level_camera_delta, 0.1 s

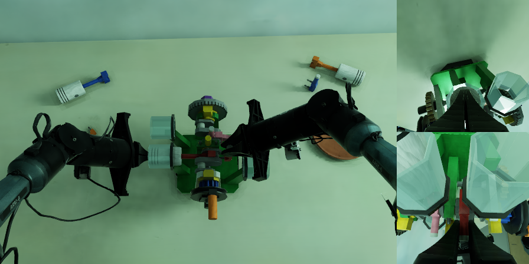R 56 699 304, -72 69 1, 1 2 -100, 10. L -123 732 301, 50 83 26, 1 -30 95, 0. Camera 855, -1 90 44, 100 1 0

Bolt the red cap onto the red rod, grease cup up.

R499502501498501500490 L500500500
